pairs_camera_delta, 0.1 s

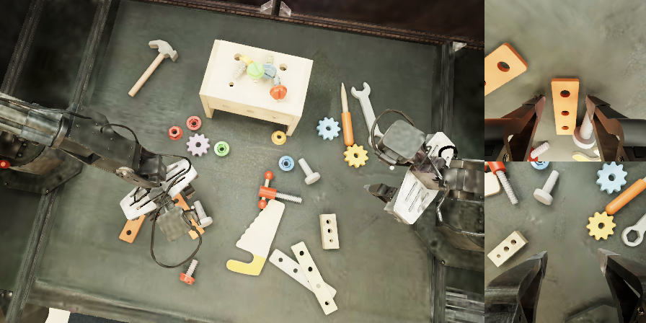R 250 25 576, -35 -2 94, 57 -80 19, 55. L -142 91 675, 17 45 87, 83 -55 12, 48. Camera 695, 0 -22 -98

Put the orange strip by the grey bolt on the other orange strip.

R: position x=+0 y=+0 z=+0 rotation rx=+0.0 ry=-0.1 rz=+0.1 | L: position x=-1 y=+3 z=+7 rotation rx=-0.1 ry=+0.1 rz=+0.0 grip=-1
